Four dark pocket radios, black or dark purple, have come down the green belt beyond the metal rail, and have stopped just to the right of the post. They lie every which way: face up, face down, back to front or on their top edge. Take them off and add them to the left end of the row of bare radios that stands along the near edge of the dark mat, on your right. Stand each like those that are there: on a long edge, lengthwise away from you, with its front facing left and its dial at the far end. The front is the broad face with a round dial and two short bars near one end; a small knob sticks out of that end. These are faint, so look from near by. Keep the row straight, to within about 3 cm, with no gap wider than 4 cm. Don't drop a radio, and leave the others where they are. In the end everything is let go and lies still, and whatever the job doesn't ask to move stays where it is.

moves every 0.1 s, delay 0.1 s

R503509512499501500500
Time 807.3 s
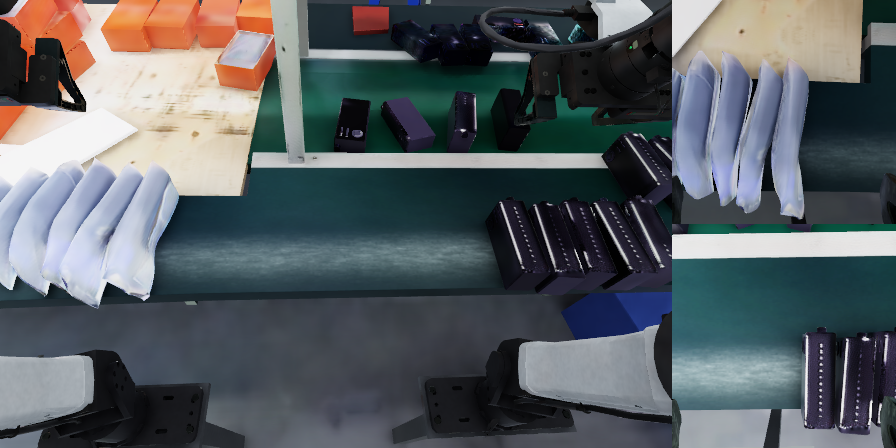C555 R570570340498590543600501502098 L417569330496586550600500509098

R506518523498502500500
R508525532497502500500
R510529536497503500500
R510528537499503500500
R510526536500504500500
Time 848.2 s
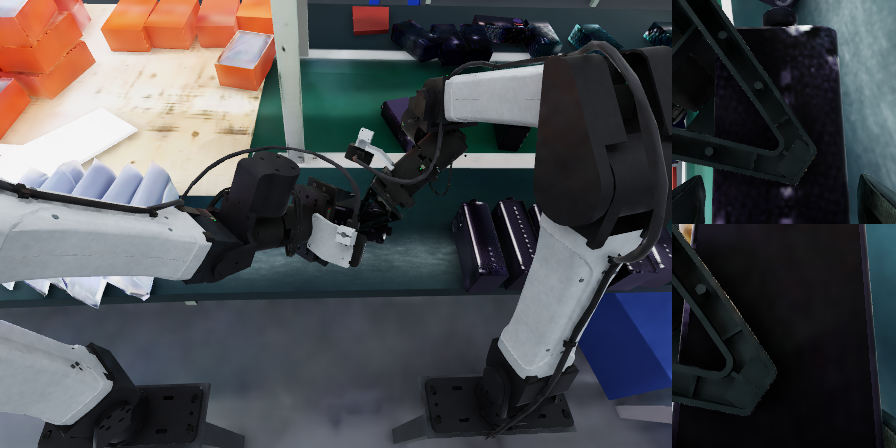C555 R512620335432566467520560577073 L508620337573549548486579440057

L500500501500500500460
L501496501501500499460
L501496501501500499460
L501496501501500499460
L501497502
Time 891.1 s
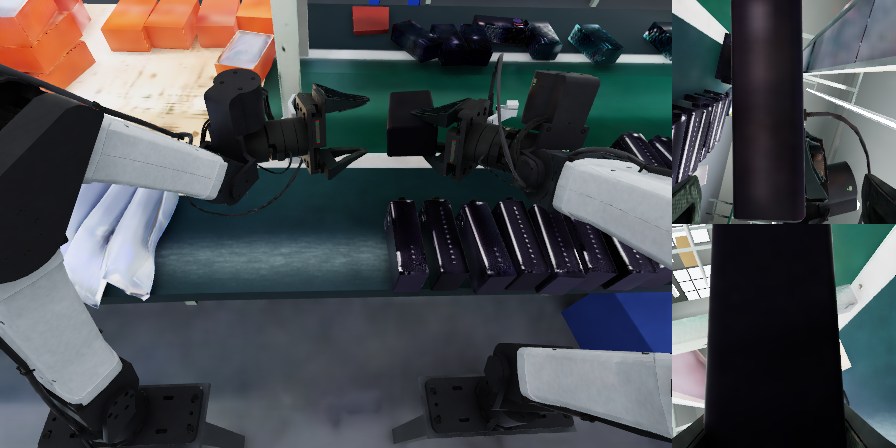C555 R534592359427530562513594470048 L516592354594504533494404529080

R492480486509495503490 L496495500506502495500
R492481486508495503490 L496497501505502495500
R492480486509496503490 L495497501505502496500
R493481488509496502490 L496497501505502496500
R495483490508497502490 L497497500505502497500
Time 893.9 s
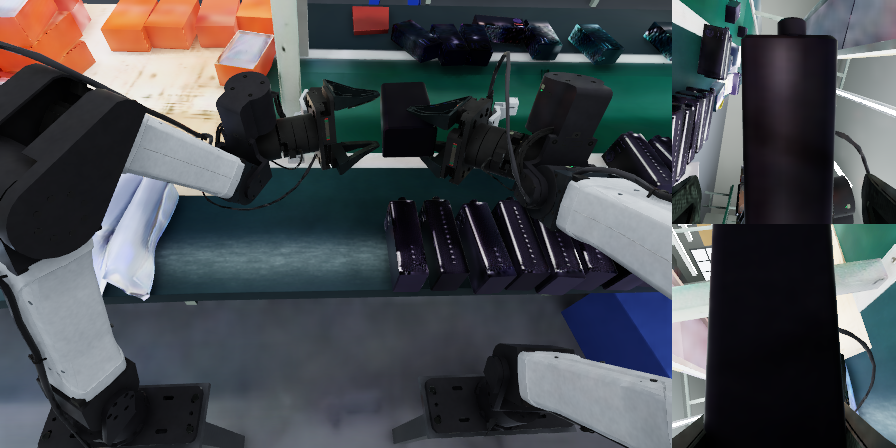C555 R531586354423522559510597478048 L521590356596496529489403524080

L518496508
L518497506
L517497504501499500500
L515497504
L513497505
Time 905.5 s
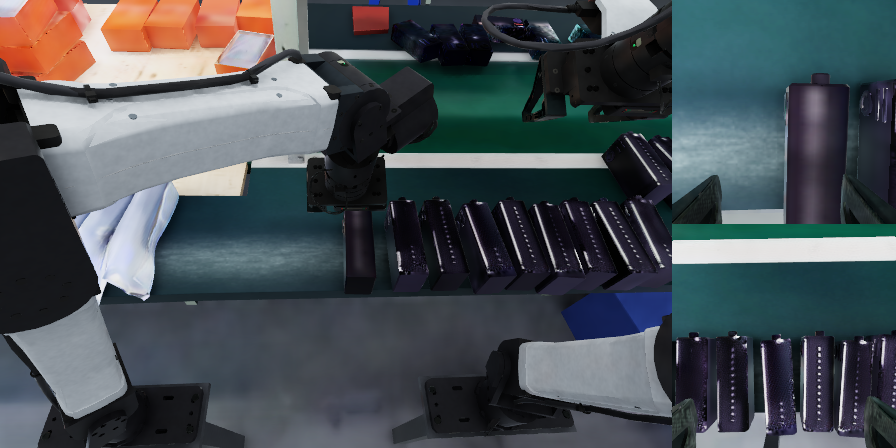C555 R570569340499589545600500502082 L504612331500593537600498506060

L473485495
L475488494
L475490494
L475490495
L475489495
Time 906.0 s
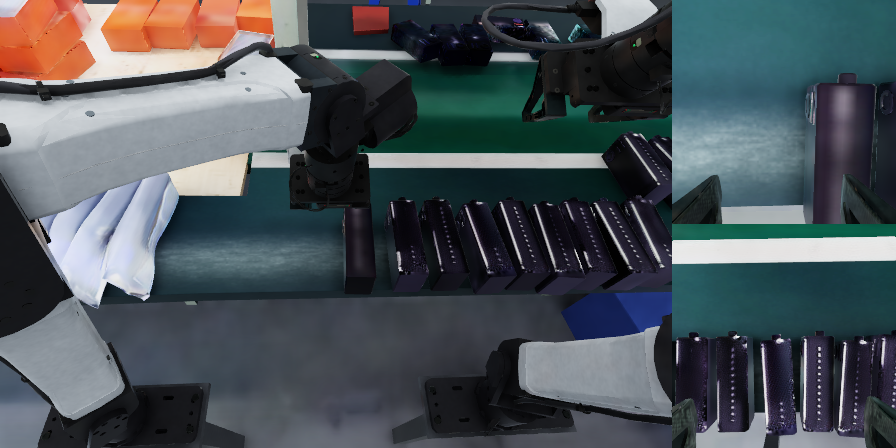C555 R570569340499589545600500502082 L499610331500593537600498506060

L478489495
L482489495
L485490495
L486491495
L486491495
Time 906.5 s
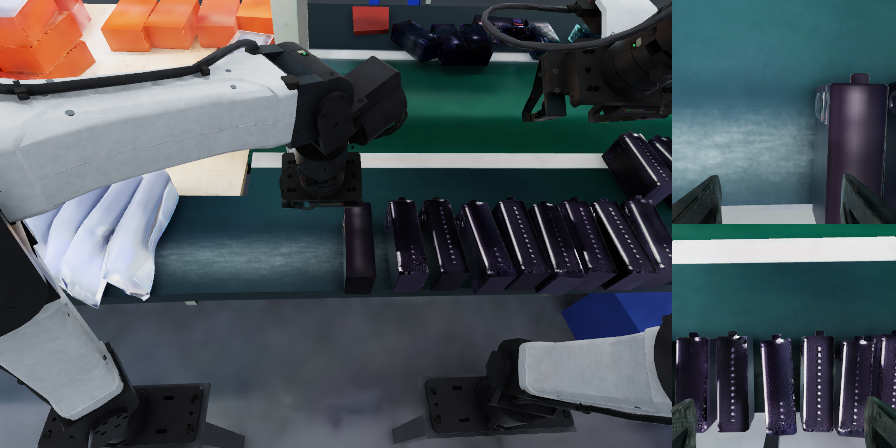C555 R570569340499589545600500502082 L497610331500593537600498505060

L485491495
L486492495
L489496495
L494500496
L497503497
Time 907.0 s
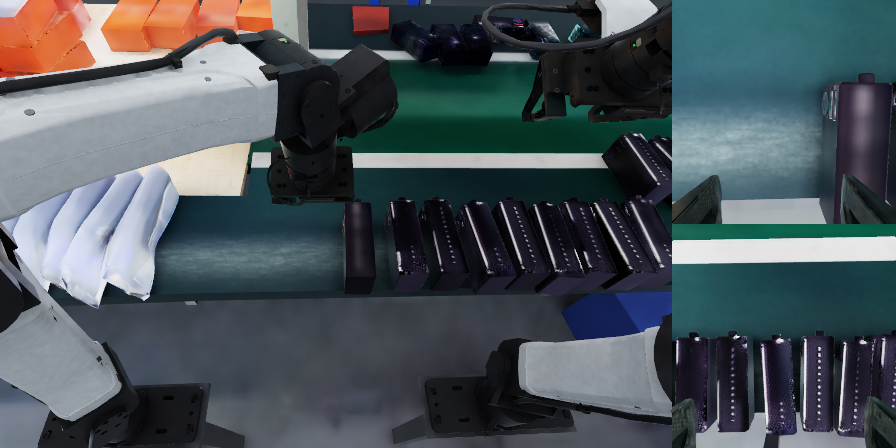C555 R570569340499589545600500502082 L494607330500593537600498505060

L499503499
L500502500
hold
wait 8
L513508496500500500506
L526514491500501500506
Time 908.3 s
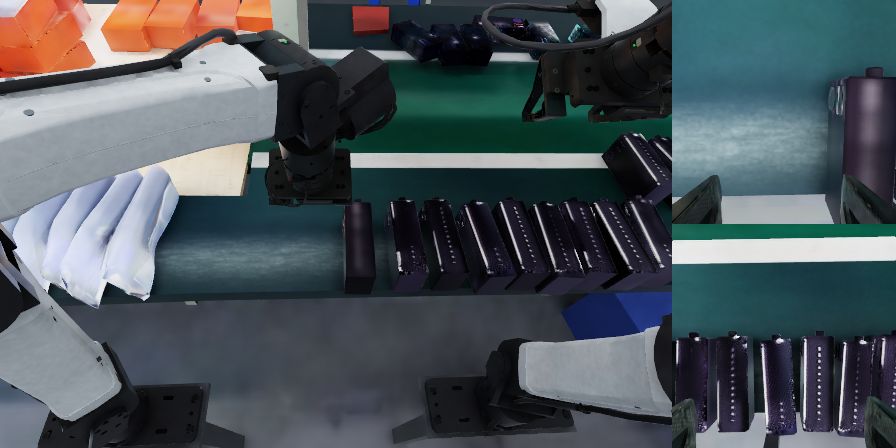C555 R570569340499589545600500502082 L494607330499593536600499505062

L533518489
L536518489502500499506
L532513494503498497506
L527508498504497497500
L523505501504497497500
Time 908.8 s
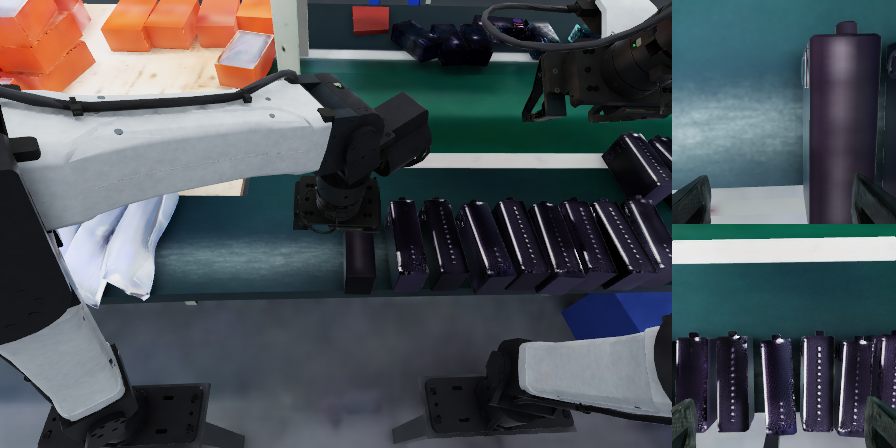C555 R570569340499589545600500502082 L504616324498594533600501502070

L521503502504498497506
L518501502505498497506
L516500502505499498500
L515500503504499498500
L514501503504499498500
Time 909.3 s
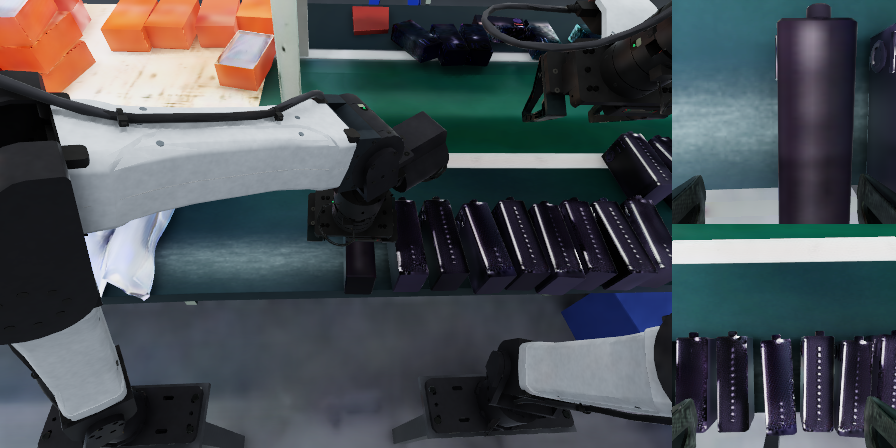C555 R570569340499589545600500502082 L508620322498594533600501503076

L513501503504499498500
L514500502504499498500
L512499502504499499500
L509498503503499499500
L508496504504499499500
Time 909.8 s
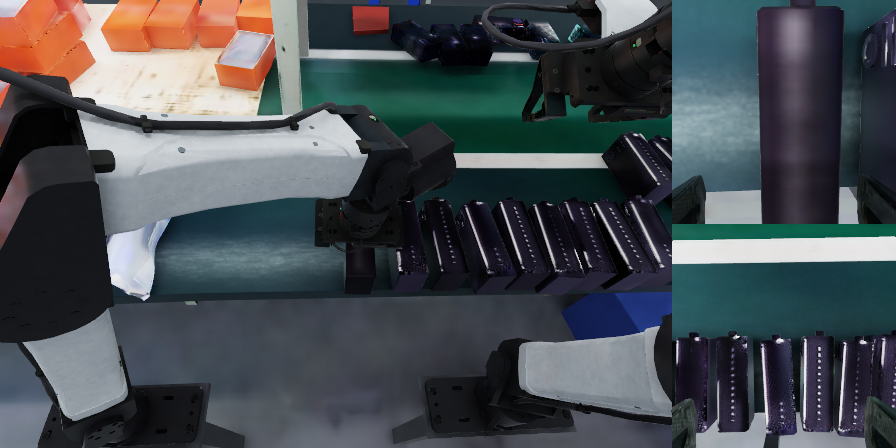C555 R570569340499589545600500502082 L510622322498594533600501503076

L507494504504499498500
L507494504504499498500
L507494504504499498500
L506494503503499499500
L504496503
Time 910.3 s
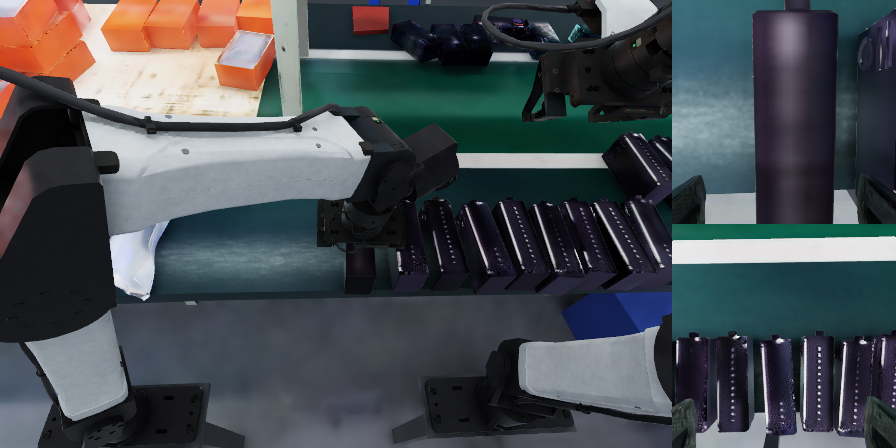C555 R570569340499589545600500502082 L512621323500593536600499503076

L502499502
L499502500
L499502499
hold
hold
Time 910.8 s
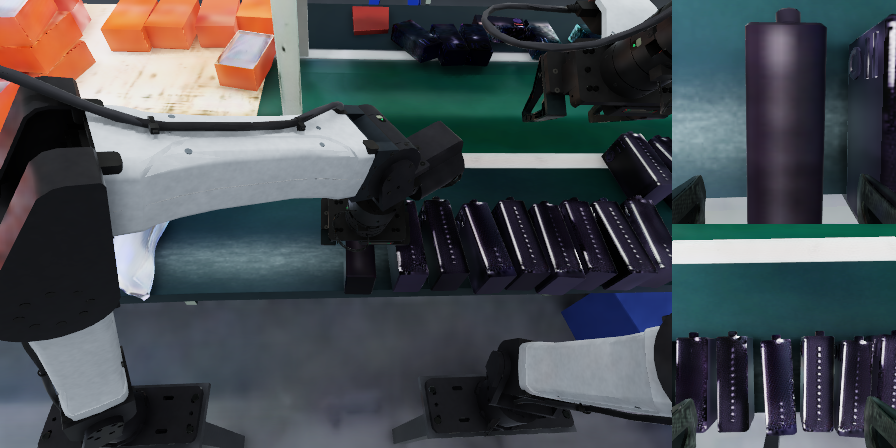C555 R570569340499589545600500502082 L513620323499593537600499504076

hold
L500510503500501500494
L501520507500502500494
L501530510
L499538511
L498529509
L498524510
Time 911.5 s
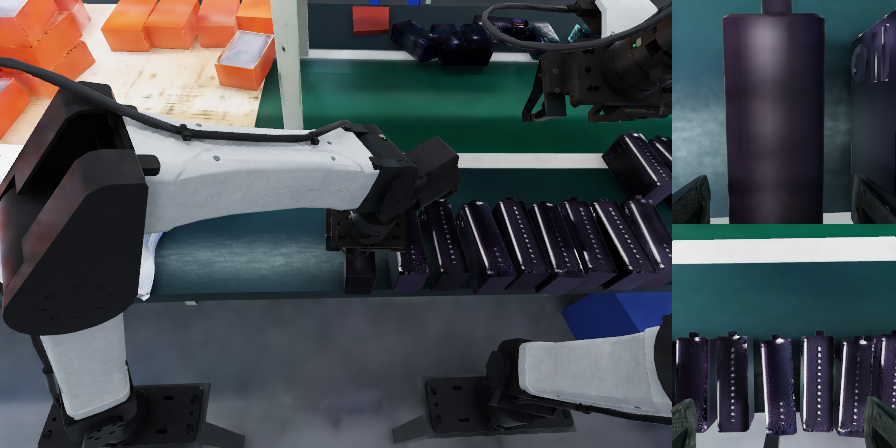C555 R570569340499589545600500502082 L513629325499593537600500503071

L499520510
L498518508
L497517506
L496514504
L496511502
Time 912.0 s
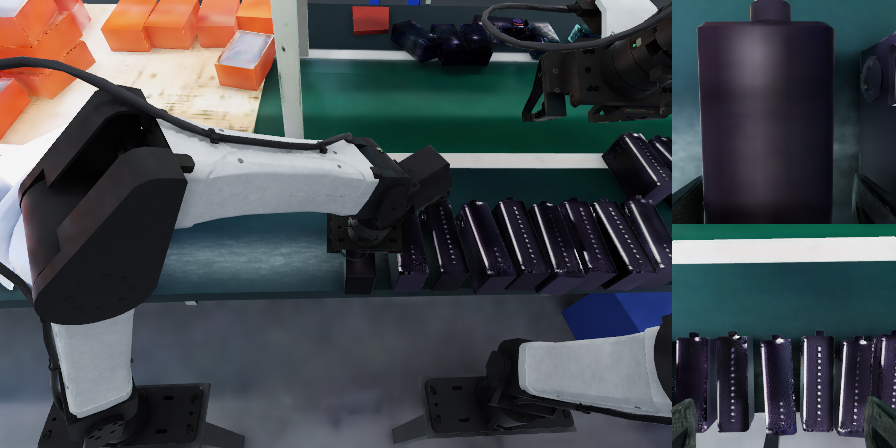C555 R570569340499589545600500502082 L515633328501592538600498503071

L495509501
L494509501498501501460
L494508501498501501460
L495508500498501501460
L497508500498501500460
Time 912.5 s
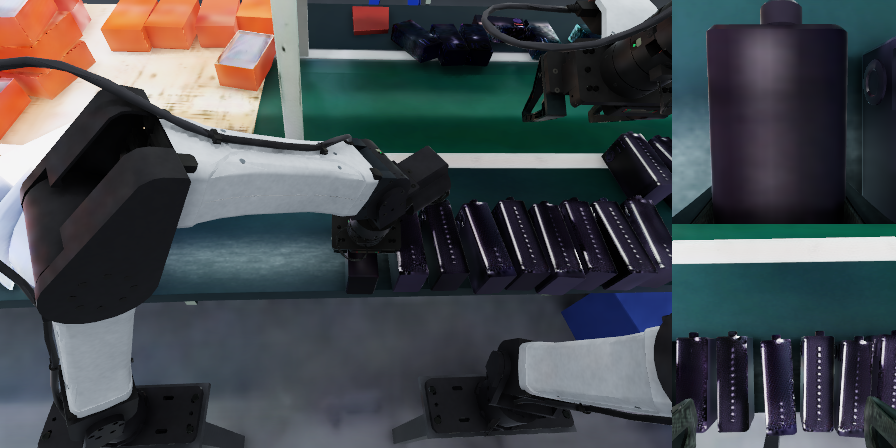C555 R570569340499589545600500502082 L514634328500592538600499503048

L497508500498501500460
L497508500498501500460
L498504500
L499500500
L502499501
L505499501498500501490
L507499501
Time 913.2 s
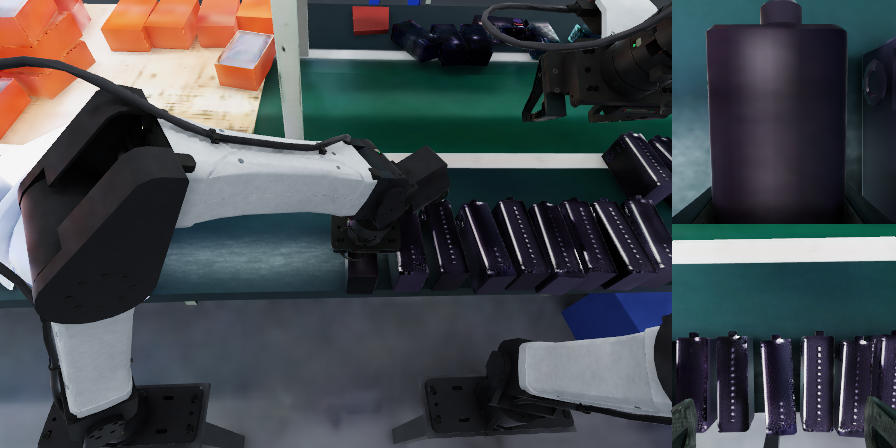C555 R570569340499589545600500502082 L514633328500592538600499502048

L509500502498499500490
L511502502
L510503502
L510503502
L510503501
